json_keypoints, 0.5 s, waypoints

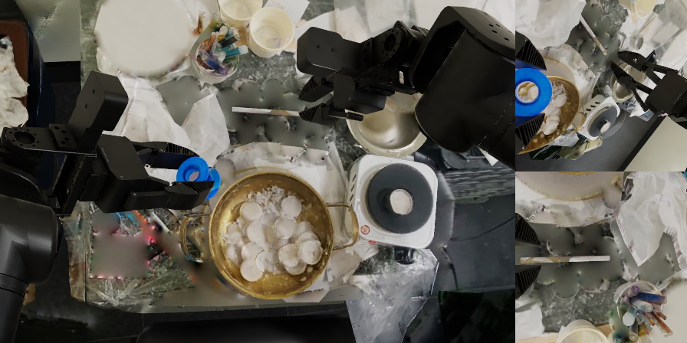R 422 -38 66, 0 33 -95, 100 -7 -2, 20. L 302 138 131, 7 -86 -51, -79 -36 50, 47. Camera 160 190 877, 19 -17 -97, -3 -99 17
{"right": {"points": [422.2, -77.7, 179.1, 402.0, -37.1, 66.2, 442.4, -39.8, 65.2]}, "left": {"points": [293.7, 241.1, 191.8, 275.7, 126.1, 147.5, 328.5, 150.0, 114.3]}}

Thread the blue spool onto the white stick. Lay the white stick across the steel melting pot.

{"right": {"points": [426.9, -70.2, 168.2, 404.9, -32.3, 54.0, 452.7, -34.8, 54.0]}, "left": {"points": [293.7, 241.2, 191.7, 293.6, 134.2, 136.3, 310.7, 141.9, 125.6]}}
